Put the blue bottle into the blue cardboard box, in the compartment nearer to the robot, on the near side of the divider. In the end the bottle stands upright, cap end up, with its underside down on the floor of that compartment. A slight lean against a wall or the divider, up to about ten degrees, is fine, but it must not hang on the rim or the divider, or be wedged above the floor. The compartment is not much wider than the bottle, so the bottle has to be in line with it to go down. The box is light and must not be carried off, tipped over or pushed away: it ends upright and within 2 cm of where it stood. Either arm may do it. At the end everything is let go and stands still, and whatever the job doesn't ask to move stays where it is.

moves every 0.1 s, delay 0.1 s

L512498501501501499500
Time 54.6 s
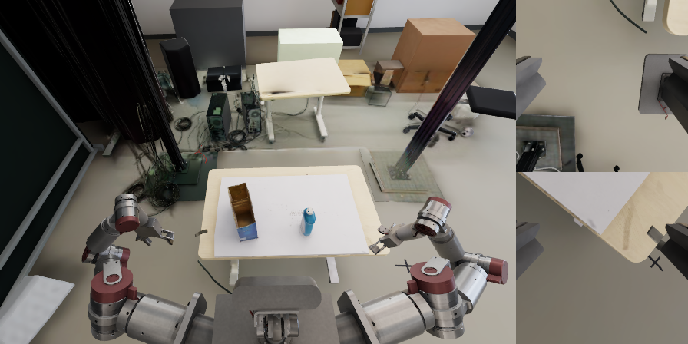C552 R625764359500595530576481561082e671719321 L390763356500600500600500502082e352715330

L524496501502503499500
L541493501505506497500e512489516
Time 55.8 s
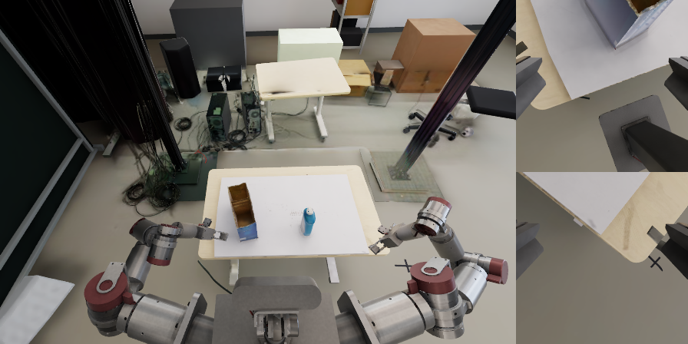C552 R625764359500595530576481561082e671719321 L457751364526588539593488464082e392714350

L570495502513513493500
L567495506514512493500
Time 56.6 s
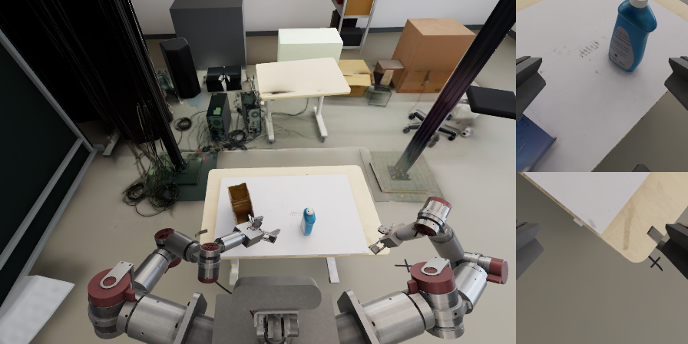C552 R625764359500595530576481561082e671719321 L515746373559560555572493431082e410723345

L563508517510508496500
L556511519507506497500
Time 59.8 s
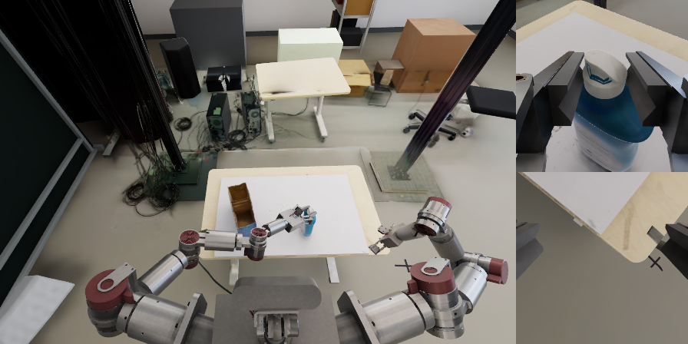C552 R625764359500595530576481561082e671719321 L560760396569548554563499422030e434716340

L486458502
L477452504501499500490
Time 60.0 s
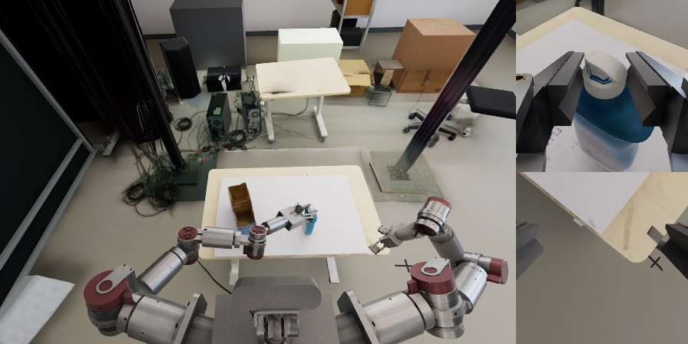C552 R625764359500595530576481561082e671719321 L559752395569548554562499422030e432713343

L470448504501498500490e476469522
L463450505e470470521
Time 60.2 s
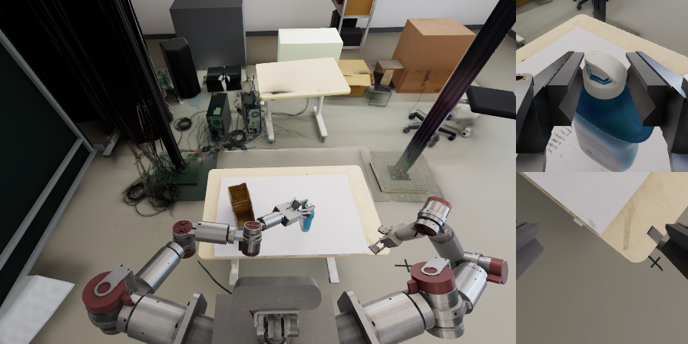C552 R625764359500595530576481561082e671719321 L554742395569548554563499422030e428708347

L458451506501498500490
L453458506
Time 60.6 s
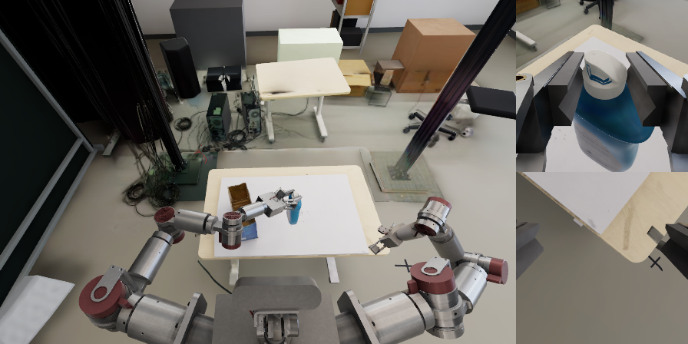C552 R625764359500595530576481561082e671719321 L536724396567548556564499423030e414698354

L444474505501498500490
L440481507500497499490
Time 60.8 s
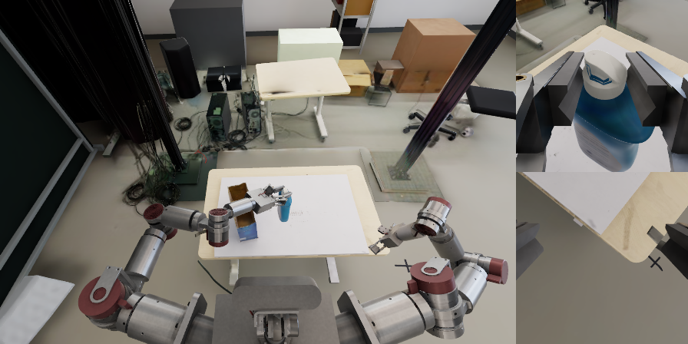C552 R625764359500595530576481561082e671719321 L524718396567548557565499424030e405695356

L438486506
L438493506500497500490
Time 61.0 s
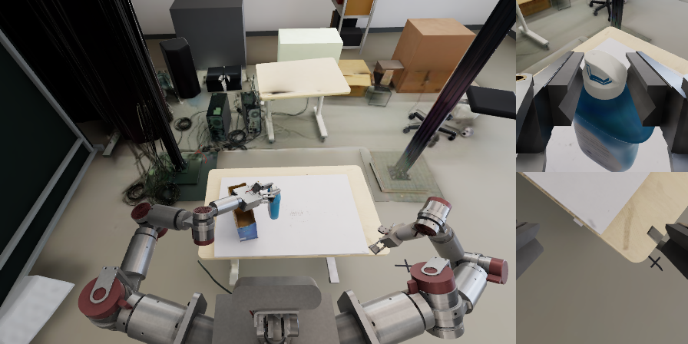C552 R625764359500595530576481561082e671719321 L512713396566547558566499425030e394695355

L438498506500497500490e449513487
L446502505e454516484
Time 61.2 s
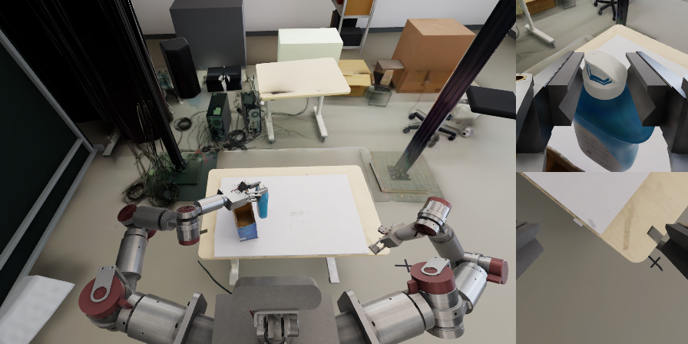C552 R625764359500595530576481561082e671719321 L499712397566547559567499426030e383696353

L453506504
L465505503
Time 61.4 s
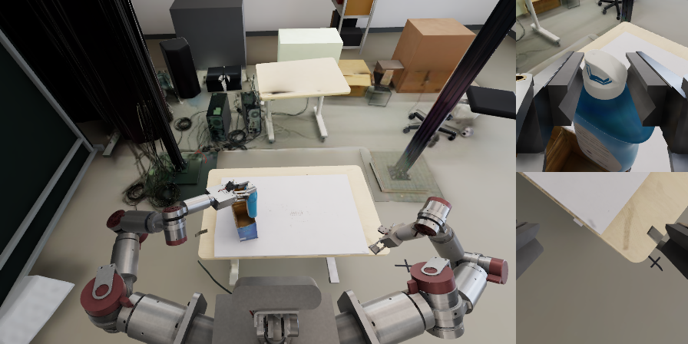C552 R625764359500595530576481561082e671719321 L489712398565547560568499426030e374699350

L474504503
L487502501
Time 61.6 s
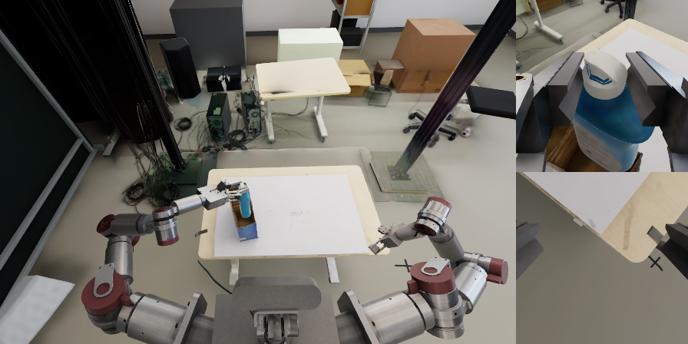C552 R625764359500595530576481561082e671719321 L482713398565547560568499427030e367700347

L496501501e501504500
Le504504501
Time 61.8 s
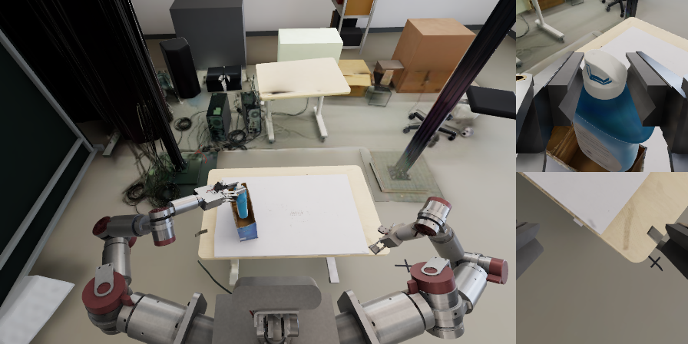C552 R625764359500595530576481561082e671719321 L479714399564548560569499427030e365701345

hold
hold
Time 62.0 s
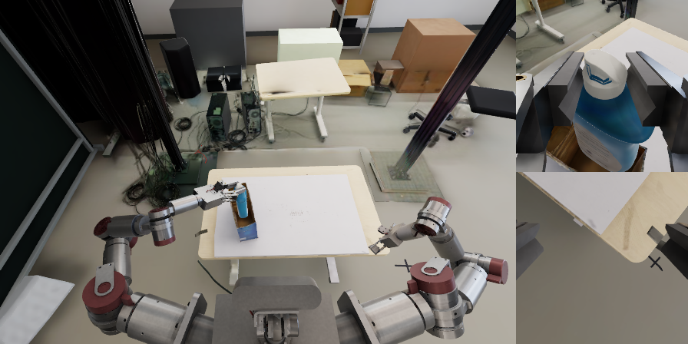C552 R625764359500595530576481561082e671719321 L479714399564547560569499427030e365701345

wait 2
L501510502
L502521504
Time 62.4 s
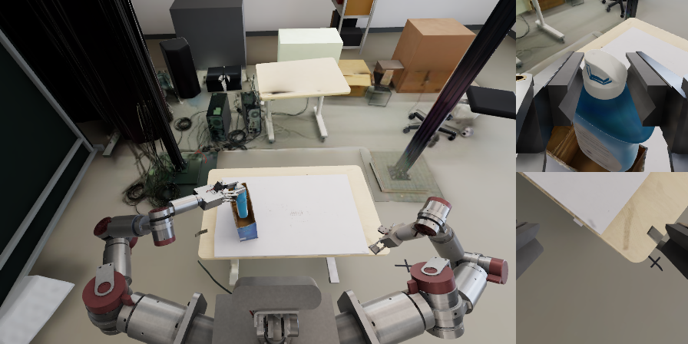C552 R625764359500595530576481561082e671719321 L479714399564547560569499427030e365702345

L501534502
L500543501
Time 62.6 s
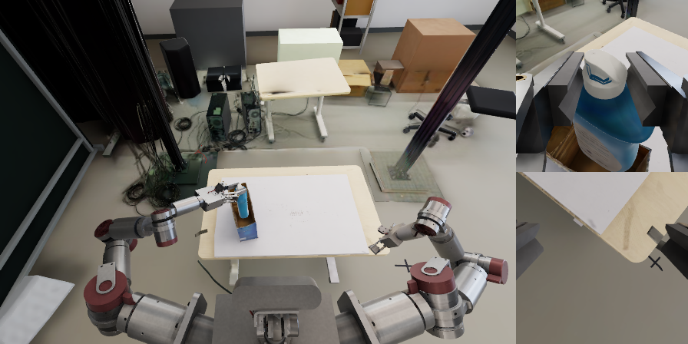C552 R625764359500595530576481561082e671719321 L480719400564547561569500427030e364705344

L499548500e498535482
L499550498e499536480
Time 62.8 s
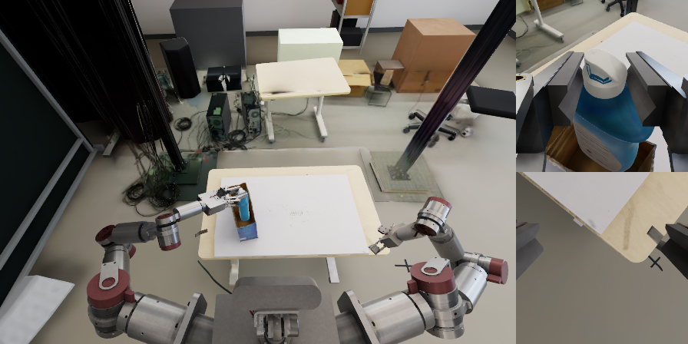C552 R625764359500595530576481561082e671719321 L480728400564547561568500427030e363711340

L500551497
L499550498
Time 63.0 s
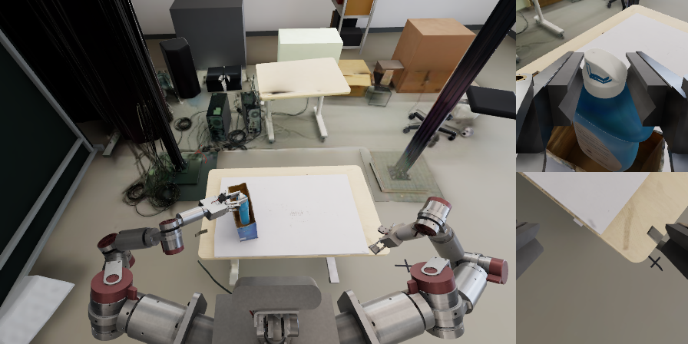C552 R625764359500595530576481561082e671719321 L480737401564547561569500427030e363718336

L499546498
L499542498
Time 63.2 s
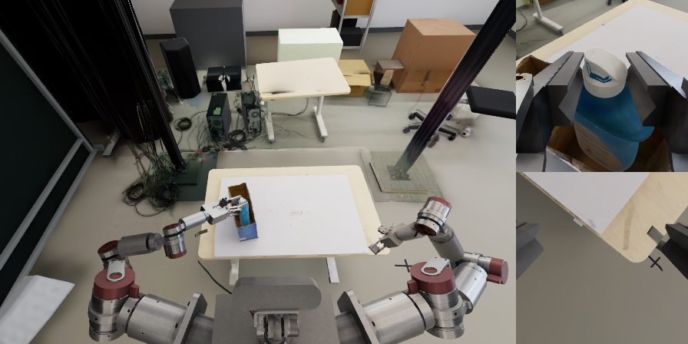C552 R625764359500595530576481561082e671719321 L480747401564547561569500427030e362723332

L500531498
L500522498
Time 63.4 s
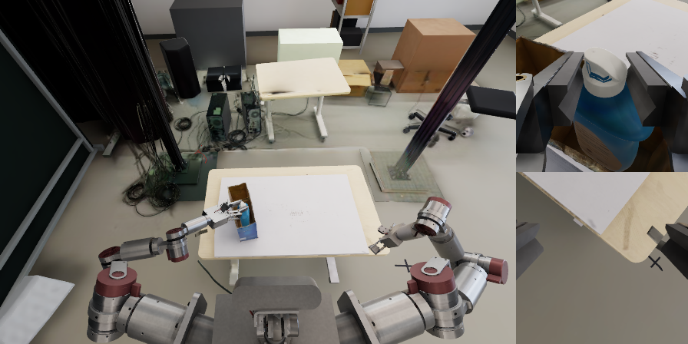C552 R625764359500595530576481561082e671719321 L479755400564547560569500427030e362727329

L500515499
L500512499
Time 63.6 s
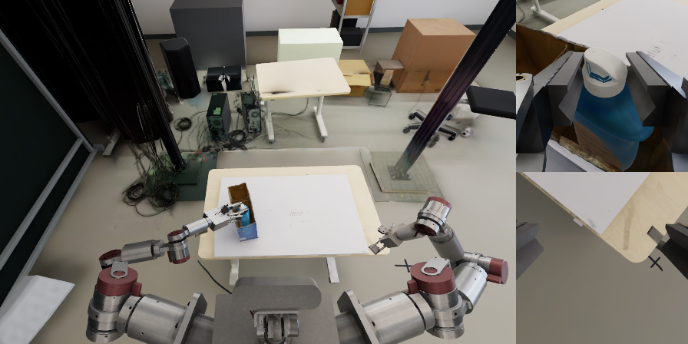C552 R625764359500595530576481561082e671719321 L480759400564547560568500427030e362729327

L500506499
L500502499
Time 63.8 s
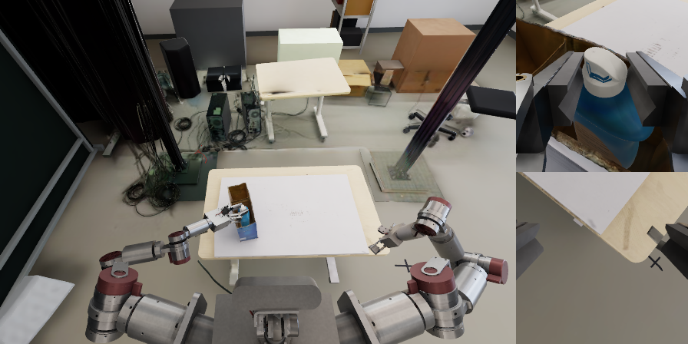C552 R625764359500595530576481561082e671719321 L479761400564547560569500427030e362730326

hold
hold
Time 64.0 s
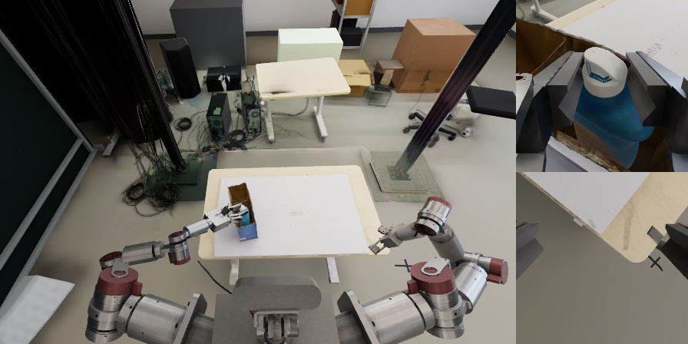C552 R625764359500595530576481561082e671719321 L479761400564547560569500427030e362730326

L500500500500499500529
L500500500500499500529
L501500500500500500524
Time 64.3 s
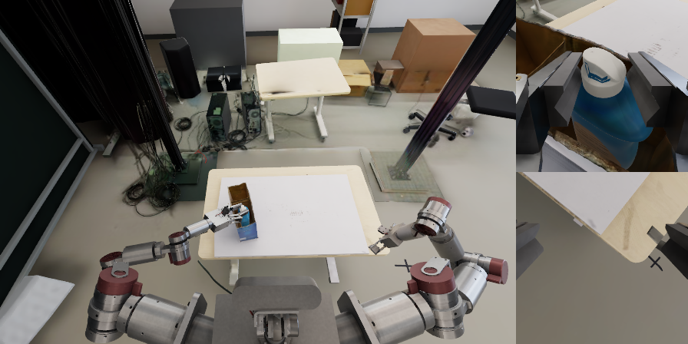C552 R625764359500595530576481561082e671719321 L480761400564547561569500427042e362730326

L500500500500500500507
hold
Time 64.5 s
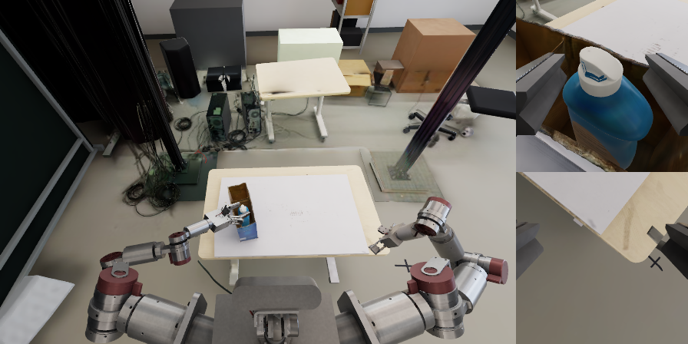C552 R625764359500595530576481561082e671719321 L480761400564547560569500427057e362730326

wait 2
L498489498
L495478496
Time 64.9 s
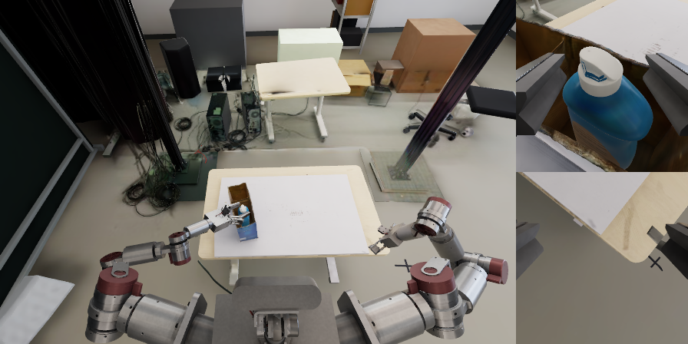C552 R625764359500595530576481561082e671719321 L480760399564547560569499427057e362730326

L493466495500500500521
L491459494500500501521
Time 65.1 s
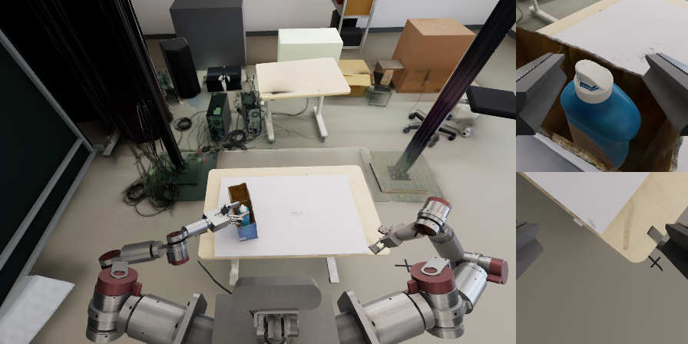C552 R625764359500595530576481561082e671719321 L479755398565548560568498427060e361728327

L493465495501500500518
L495474497501500500508e498493505
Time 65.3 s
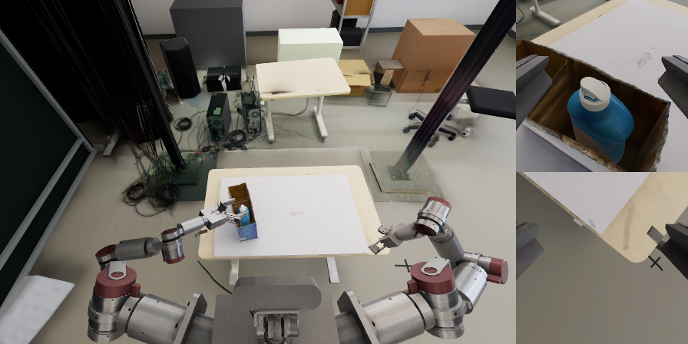C552 R625764359500595530576481561082e671719321 L478747396565548560568499427077e360724330

L497487499
L500496500
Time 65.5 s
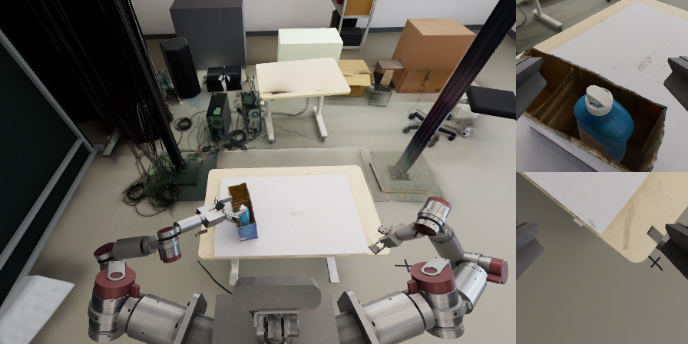C552 R625764359500595530576481561082e671719321 L476743396564548560569499427081e359722331

hold
hold
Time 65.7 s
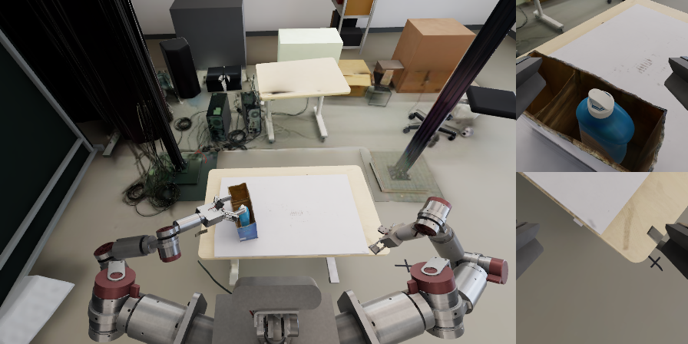C552 R625764359500595530576481561082e671719321 L476742396564548560569499428081e359722331

hold
hold
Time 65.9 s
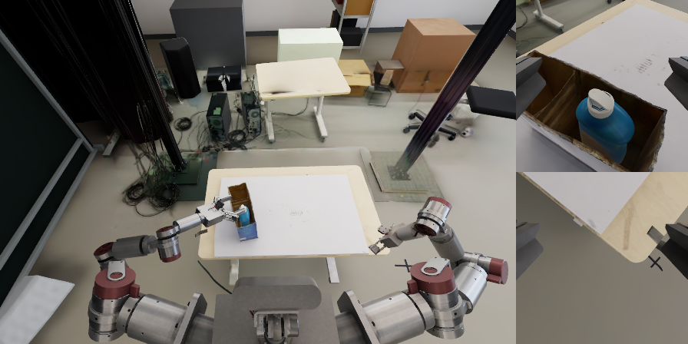C552 R625764359500595530576481561082e671719321 L476742396564548560569499428081e359722331

hold
hold
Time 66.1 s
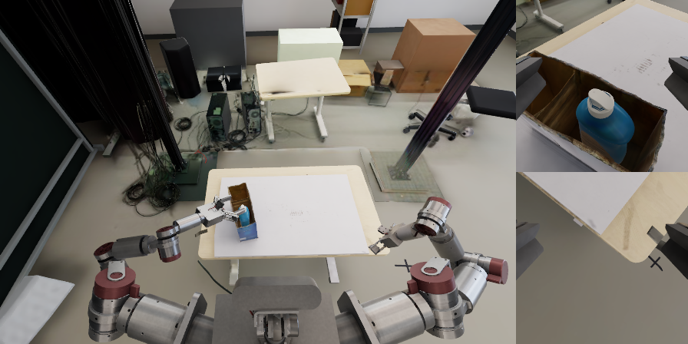C552 R625764359500595530576481561082e671719321 L476742396564548560569499428081e359722331

hold
hold
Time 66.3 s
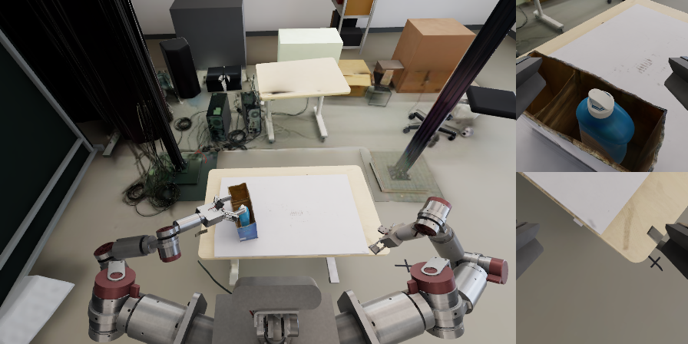C552 R625764359500595530576481561082e671719321 L476742396564548560569499428081e359722331

hold
hold
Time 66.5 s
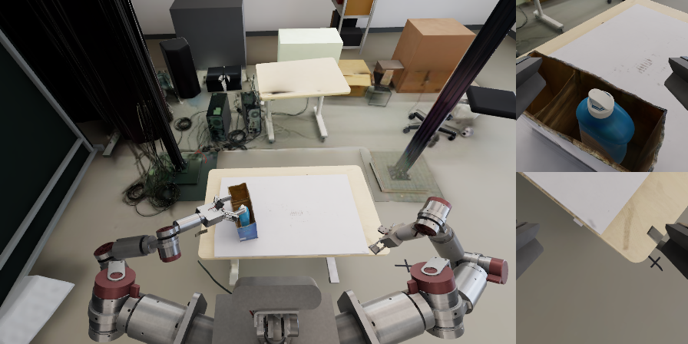C552 R625764359500595530576481561082e671719321 L476742396564548560569499428081e359722331

hold
hold
